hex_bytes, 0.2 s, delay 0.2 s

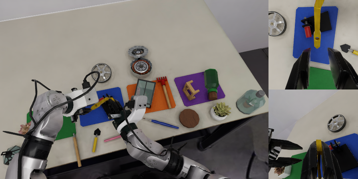R -73 571 271, -50 9 86, 70 64 33, 8. L -154 588 263, 35 87 36, 32 25 -91, 26. Camera 712, 0 88 48, 100 0 0

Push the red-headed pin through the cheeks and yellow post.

8D67A88837D578668FFFF73883C86D99476E83CAD2
